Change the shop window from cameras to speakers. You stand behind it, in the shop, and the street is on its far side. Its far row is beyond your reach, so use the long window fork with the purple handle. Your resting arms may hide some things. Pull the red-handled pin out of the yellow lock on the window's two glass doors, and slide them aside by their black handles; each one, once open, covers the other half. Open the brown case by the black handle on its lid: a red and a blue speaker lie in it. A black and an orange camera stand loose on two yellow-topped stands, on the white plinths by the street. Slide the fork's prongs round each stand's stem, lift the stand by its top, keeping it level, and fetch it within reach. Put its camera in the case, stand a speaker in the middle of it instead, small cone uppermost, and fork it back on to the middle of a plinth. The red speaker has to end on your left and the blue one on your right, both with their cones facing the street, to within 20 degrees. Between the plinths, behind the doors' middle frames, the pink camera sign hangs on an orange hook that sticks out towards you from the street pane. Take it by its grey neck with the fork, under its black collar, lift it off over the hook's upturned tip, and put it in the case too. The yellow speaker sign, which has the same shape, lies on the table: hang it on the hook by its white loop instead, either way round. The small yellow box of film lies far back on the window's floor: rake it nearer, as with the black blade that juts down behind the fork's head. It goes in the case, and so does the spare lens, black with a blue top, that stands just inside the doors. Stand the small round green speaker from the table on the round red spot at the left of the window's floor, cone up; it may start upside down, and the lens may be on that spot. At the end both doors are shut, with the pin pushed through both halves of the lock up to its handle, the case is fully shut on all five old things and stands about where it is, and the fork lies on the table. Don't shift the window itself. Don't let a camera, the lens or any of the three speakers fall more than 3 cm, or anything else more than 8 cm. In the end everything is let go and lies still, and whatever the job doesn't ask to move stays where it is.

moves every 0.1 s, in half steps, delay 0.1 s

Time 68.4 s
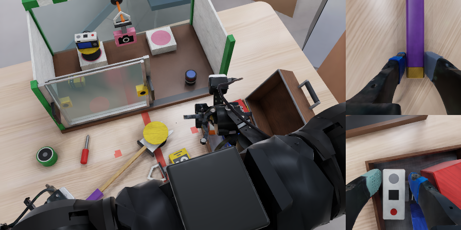C561 R528688356496584555600500507036e557633283 L447692290538580546575502434020e434606235

hold
R502476494
R502456488
R500456483498498499500
R499466480494496498500
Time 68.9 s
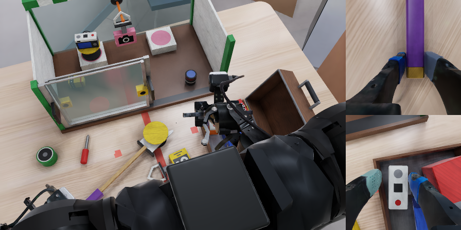C561 R527683355494584554600502507036e559633281 L447692290538580546575502434020e434606235

R497468467486494497500
R495466457482494497500
R503470456475492497523e506498496
R514476456469488497523e506498502
